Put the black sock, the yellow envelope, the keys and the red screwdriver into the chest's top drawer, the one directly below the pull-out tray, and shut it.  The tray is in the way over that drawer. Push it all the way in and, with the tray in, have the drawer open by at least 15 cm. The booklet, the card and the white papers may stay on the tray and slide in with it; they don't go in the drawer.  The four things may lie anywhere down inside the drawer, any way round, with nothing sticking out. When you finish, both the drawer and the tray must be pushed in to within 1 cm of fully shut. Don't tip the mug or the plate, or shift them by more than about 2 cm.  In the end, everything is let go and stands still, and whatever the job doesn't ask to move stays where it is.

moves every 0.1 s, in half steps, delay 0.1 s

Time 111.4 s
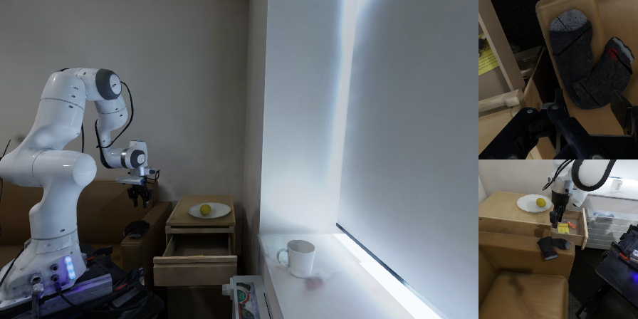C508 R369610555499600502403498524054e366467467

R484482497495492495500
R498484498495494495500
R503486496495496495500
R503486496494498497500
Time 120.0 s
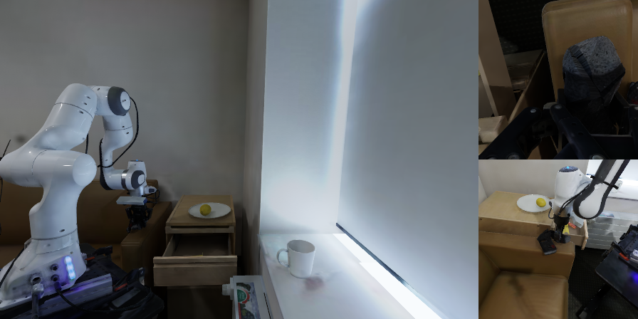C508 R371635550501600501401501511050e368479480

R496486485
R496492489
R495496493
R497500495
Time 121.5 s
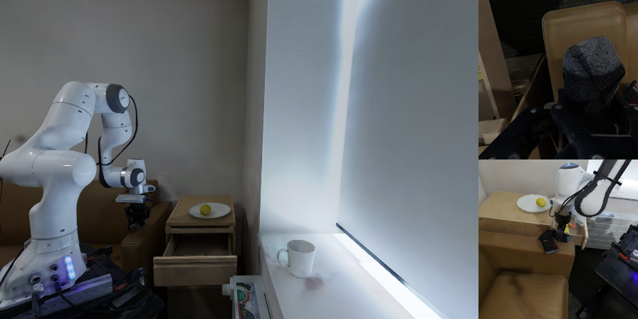C508 R370633549500600499401500511049e368477478

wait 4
R500488500
R500474500
R511444498500498500490
R523416496500494500490
R559418487500484500490
R591430479502476500490
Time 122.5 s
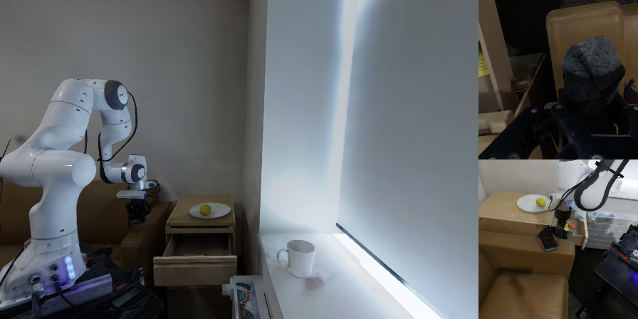C508 R373624549500600499400500508049e370473474

R627460468502468500490
R648486462500462500490
R658504461500458500490
R658510465500456500460
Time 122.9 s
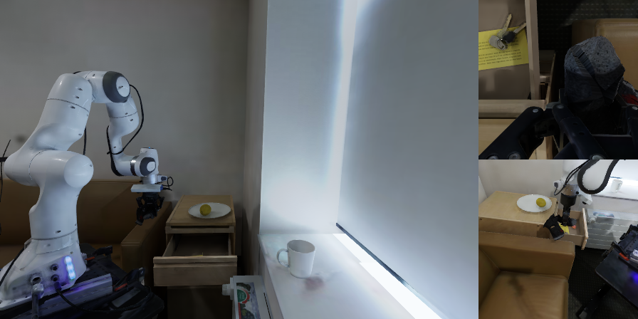C508 R394619545500600500400500490043e377469467

R657512471500456500460
R654512477500454500460
R657514483500454500460
R660518490500454500490
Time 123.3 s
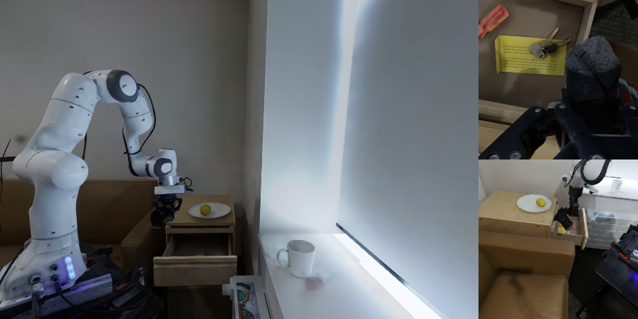C508 R418618538500600500405500469043e387470464

R653530495500456498490
R646542498500458498490
R613574504500466498490
R583602512500474500490
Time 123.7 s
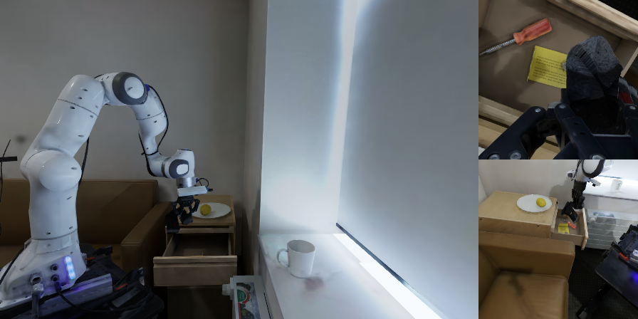C508 R438619534500600500412500452043e395473463

R547630520500484500490
R526648529500490498490
R517658533503494496490
R515662533503496494490
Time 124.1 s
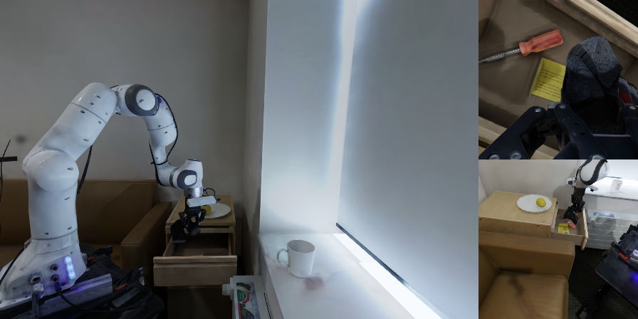C508 R443636533498600498416497445043e405484469

R519654530503496494490
R522646528503498492490
R522622526503498492490
R522604524504498490490
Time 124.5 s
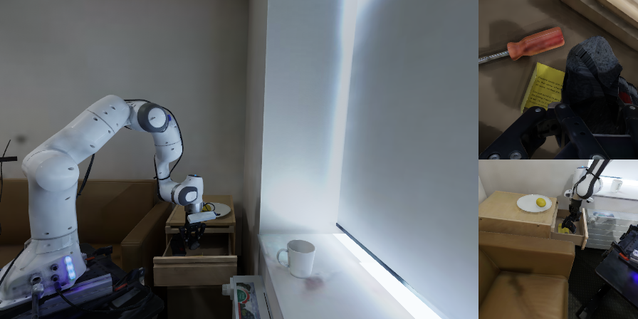C508 R443654534496600498417496445043e410497476

R523588522504498490490
R521580520504498490490
R519570519504498490490
R517564517504500490490
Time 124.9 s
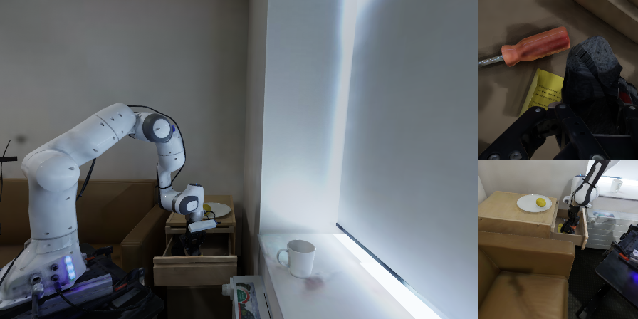C508 R444663535496600498417496445043e412505479

R518550515504500490490
R516540513503500492490
R516530511503500492490
R514526511503500492490
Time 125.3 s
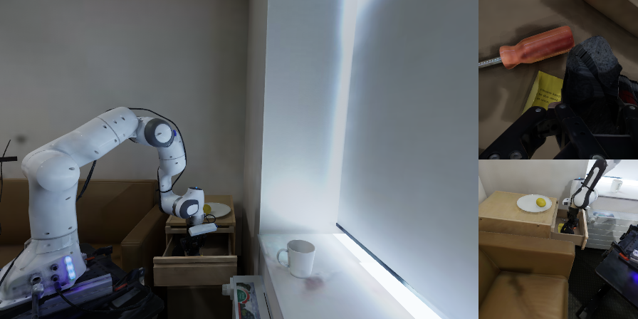C508 R444666536497600499417496445043e413508480

R513526508503500492490
R511528508503500492490
R511528506503500492490
R513526508503500492490
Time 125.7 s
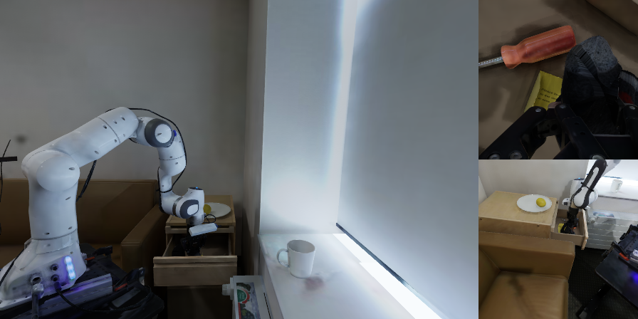C508 R444666536497600499417496445043e413508480

R513526508503500492490
R513524508503500492490
R513524508503500492490
R513524508503500492490
R513524508503500492490
R513524508503500492490
R511524506501500492490
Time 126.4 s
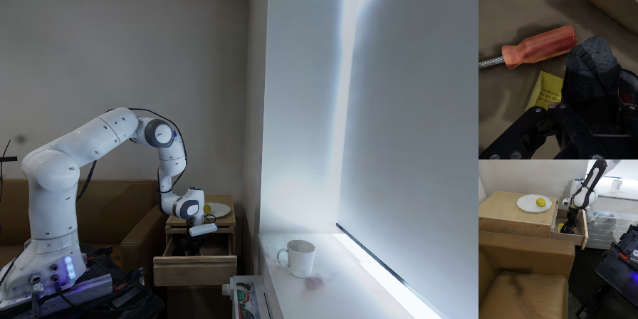C508 R445667536498600499417498444042e413509480

R507518505
R503510505
R501504506
R501500504
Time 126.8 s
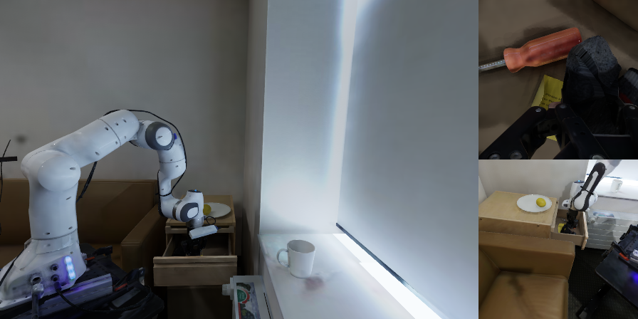C508 R445669536500600500417499444042e413511481

hold
hold
hold
R502498500500500500535
R502500500500500500535
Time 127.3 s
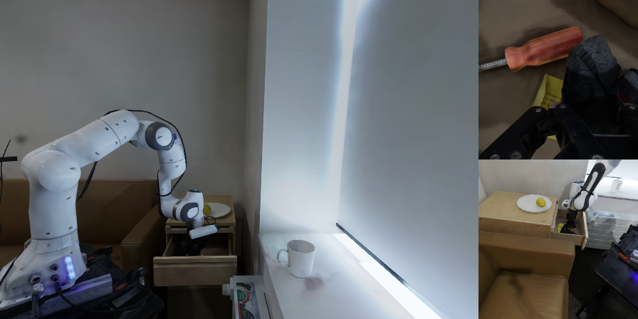C508 R446669536500600500417500444042e413511482

R502500500500500500535
R500500500500500500527
R500500500500500500517
R500500500500500500507
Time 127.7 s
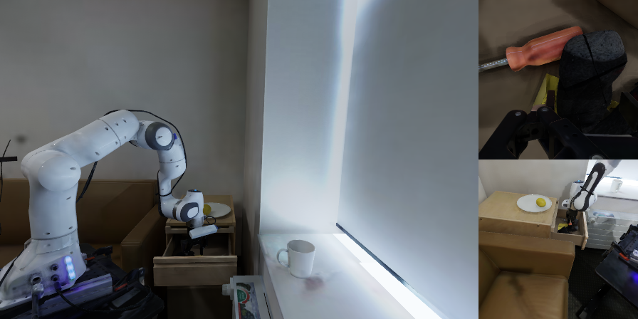C508 R446669537500600500417500444078e413511482

R500488500
R500474500
R500438500
R498402498
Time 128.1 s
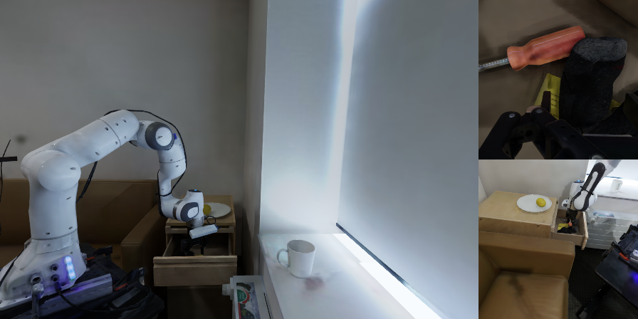C508 R446668537501600500417501444077e412509481

R495364491
R487336480497502504500
R480344450499510506500
R474360425501518508500
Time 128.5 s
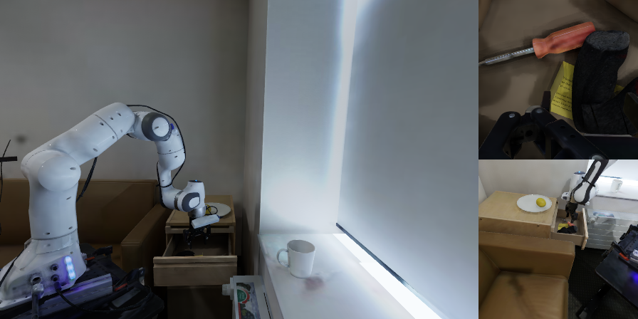C508 R449652540503600503417504445077e411499477

R472404378506532511500
R469438343512544514500
R469466321518552515500
R471478311522558514500
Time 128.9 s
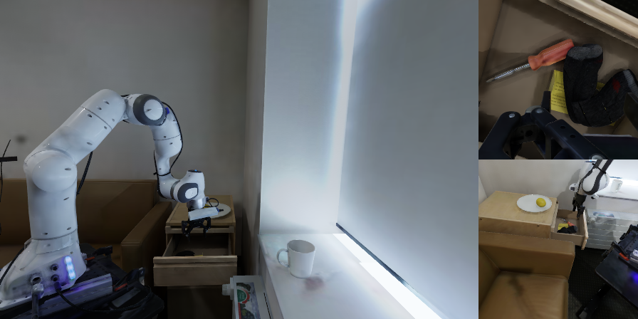C508 R450642528501600506409503458077e411487467

R472492325522554512500
R475500346521546510500
R478530391517532507500
R479558430515522505500
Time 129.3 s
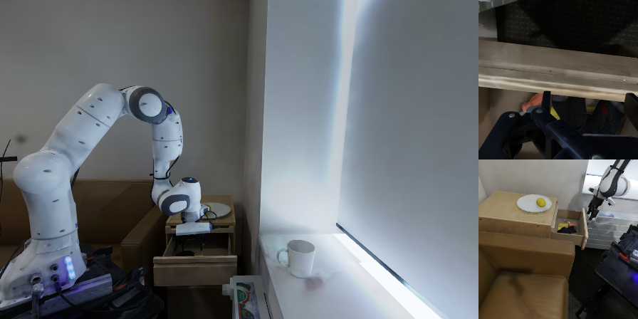C508 R449644503499599517401501486077e420485452

R483590471513510504500
R484612499514504502500
R490614513512498502500
R497608520512496502500
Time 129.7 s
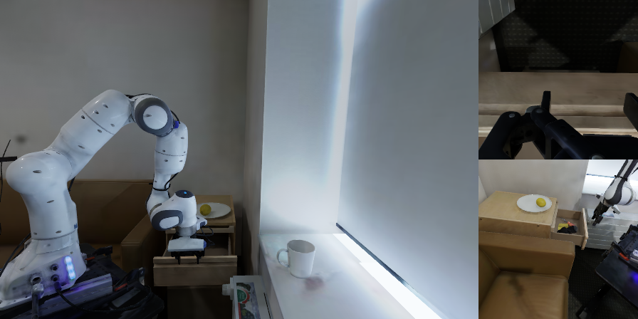C508 R447657496499597523400500495077e430496446

R505584517510496500500
R510560512508496499500
R509534506504496499500
R508514503
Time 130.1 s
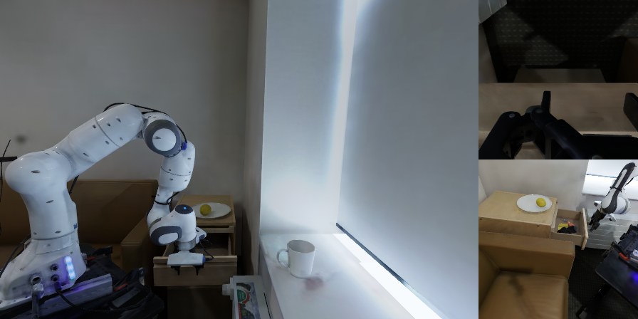C508 R446668497498596526400499495077e436507446

R506502503
R504496501
R502496500
hold
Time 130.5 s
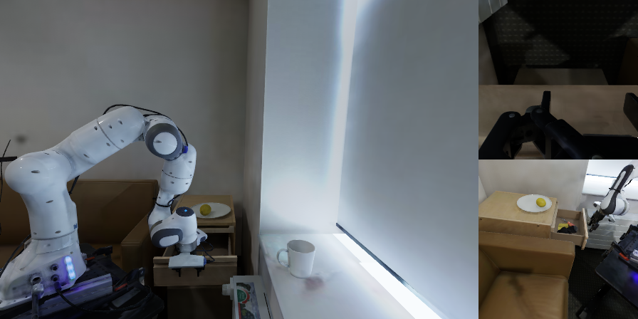C508 R447669498498596527400500495077e437509446

hold
hold
hold
hold
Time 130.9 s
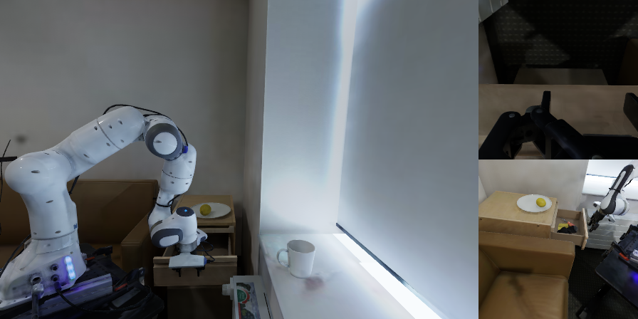C508 R447669498498596527400500494077e437509446

hold
hold
R498496500
R498496502
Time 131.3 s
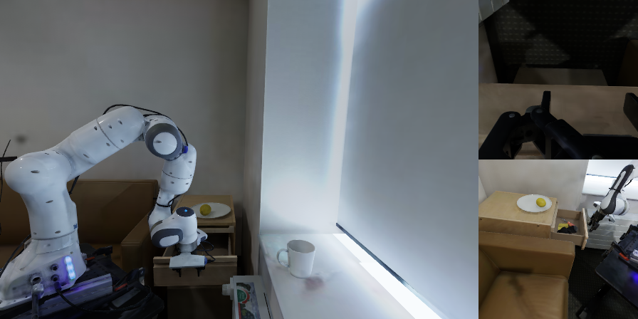C508 R448669498498596527400500493077e437509446

R496498499
R496498499
R496498499
R496498499
R496500497
R496500497
R496500497
R496500497
R496500497
R496500497
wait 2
